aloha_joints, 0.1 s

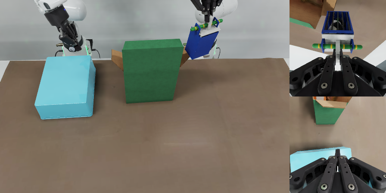R joints -15 -49 19 -147 39 114 -100, 376 -262 301, 27 38 -88, 96 -5 27, 1. L joints 23 -37 -40 -106 -10 93 145, 413 221 460, 31 17 -93, -40 91 3, 11. Camera 1052 -30 889, -59 4 -81, 4 100 2
[0.405, -0.645, -0.692, -1.846, -0.174, 1.624, 2.536, 0.12, -0.259, -0.847, 0.326, -2.567, 0.687, 1.981, -1.745, 0.01]

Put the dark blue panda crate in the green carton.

[0.340, -0.718, -0.649, -1.855, -0.234, 1.570, 2.548, 0.00, -0.259, -0.847, 0.326, -2.567, 0.687, 1.981, -1.745, 0.00]
